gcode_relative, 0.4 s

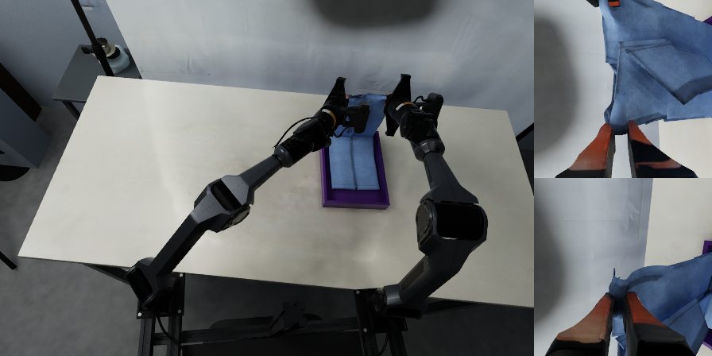R 539 -304 244, 83 -1 -56, -56 3 -83, 12. L 532 -171 236, 81 -42 -41, -45 1 -89, 11. Camera -104 21 952, 46 1 -89, 7 -100 2

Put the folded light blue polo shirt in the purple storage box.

T1 G91 G1 X6.8 Y0.1 Z-9.2 A0.0 B0.0 C0.0 S0.0
T2 G91 G1 X6.6 Y0.7 Z-9.5 A0.0 B-0.9 C-0.2 S0.0
